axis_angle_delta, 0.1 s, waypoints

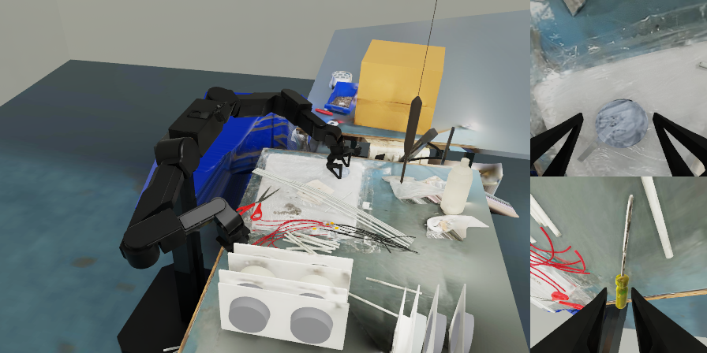R 362 -317 38, 2 32 -95, -51 -81 -28, 34. L 637 275 30, 34 -6 -94, -18 -98 -1, 99. Base. Camera 796 -1470 1176, -23 79 -56, 96 28 0

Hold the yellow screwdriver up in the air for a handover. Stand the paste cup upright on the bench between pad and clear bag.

right position: -0.3 0.1 -0.8; rotation: -0.66 -0.75 0.01 0.9; gripper: 3.5
left position: 0.0 0.0 0.0; rotation: 0.12 -0.83 -0.54 0.6
base: 0.0 0.0 0.0
